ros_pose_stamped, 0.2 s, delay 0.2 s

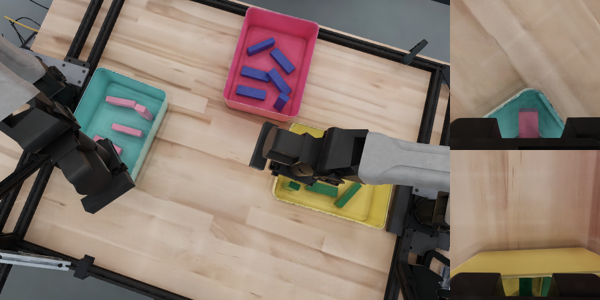R -1 -152 37, 1 15 -99, 100 -3 1, 12. L -118 276 39, -19 -23 -95, -80 60 1, 21. Camera -119 1 710, 16 5 -99, 31 -95 0
right_pose: {position: {x: -0.0013, y: -0.1521, z: 0.0370}, orientation: {x: -0.714, y: -0.696, z: -0.056, w: 0.051}}
right_gripper: {position: 0.0121}
left_pose: {position: {x: -0.1182, y: 0.2756, z: 0.0390}, orientation: {x: 0.440, y: -0.885, z: 0.064, w: 0.137}}
left_gripper: {position: 0.0207}

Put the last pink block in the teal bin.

right_pose: {position: {x: 0.0013, y: -0.1825, z: 0.0737}, orientation: {x: -0.714, y: -0.693, z: -0.068, w: 0.065}}
right_gripper: {position: 0.0373}
left_pose: {position: {x: -0.1229, y: 0.2668, z: 0.0656}, orientation: {x: 0.436, y: -0.881, z: 0.080, w: 0.164}}
left_gripper: {position: 0.0382}
